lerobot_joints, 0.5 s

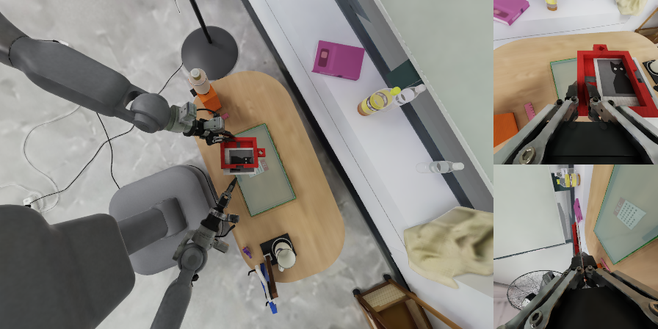R joints -73 61 -16 97 107 8 -11, 365 56 192, 74 63 -22, -21 -10 -97, 6. L joints 53 -25 22 -112 -69 13 -19, 417 205 180, 62 -33 -72, -32 -94 15, 14. Camera 411 54 841, 2 6 -100, 93 -37 0
{"right_j1.pos": -73.5, "right_j2.pos": 61.3, "right_j3.pos": -15.7, "right_j4.pos": 96.6, "right_j5.pos": 106.7, "right_j6.pos": 7.9, "right_j7.pos": -10.9, "right_grip.pos": 7, "left_j1.pos": 53.1, "left_j2.pos": -25.1, "left_j3.pos": 22.4, "left_j4.pos": -111.8, "left_j5.pos": -68.8, "left_j6.pos": 13.3, "left_j7.pos": -19.5, "left_grip.pos": 16}

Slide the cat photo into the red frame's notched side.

{"right_j1.pos": -67.7, "right_j2.pos": 61.0, "right_j3.pos": -15.7, "right_j4.pos": 92.6, "right_j5.pos": 109.0, "right_j6.pos": 0.4, "right_j7.pos": -10.7, "right_grip.pos": 0, "left_j1.pos": 53.1, "left_j2.pos": -25.1, "left_j3.pos": 22.4, "left_j4.pos": -111.8, "left_j5.pos": -68.8, "left_j6.pos": 13.3, "left_j7.pos": -19.5, "left_grip.pos": 0}
